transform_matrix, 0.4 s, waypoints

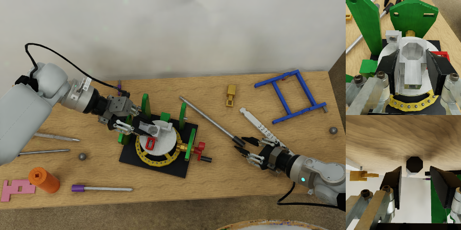R 457 -186 237, 60 61 -52, -72 70 -1, 39. L 477 87 348, -26 -80 -54, -95 30 1, 34. Camera 129 45 1214, 41 -3 -91, -6 -100 0
right matrix: -0.354 -0.718 0.599 0.457 -0.377 0.696 0.611 -0.186 -0.856 -0.010 -0.517 0.237; gripper: 0.039
left matrix: -0.155 -0.953 -0.262 0.477 -0.514 0.304 -0.802 0.087 0.844 0.011 -0.537 0.348; gripper: 0.034

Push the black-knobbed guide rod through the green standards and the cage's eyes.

right matrix: -0.355 -0.715 0.602 0.461 -0.369 0.699 0.612 -0.186 -0.859 -0.005 -0.512 0.235; gripper: 0.000
left gripper: 0.000
